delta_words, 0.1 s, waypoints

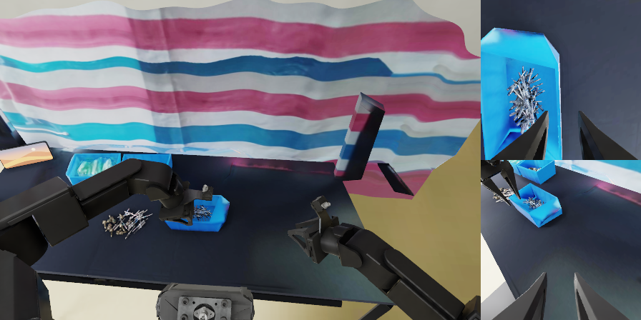R 154 744 368, -65 57 51, 71 20 68, 28. L -115 807 434, 35 93 -7, -5 -6 -100, 29. Camera 883, 2 79 62, 100 -3 0

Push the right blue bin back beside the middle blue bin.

R left 1 up 3 near 1 tipleft 1 open 1 L left 2 down 1 away 1 ccw 1 open 1
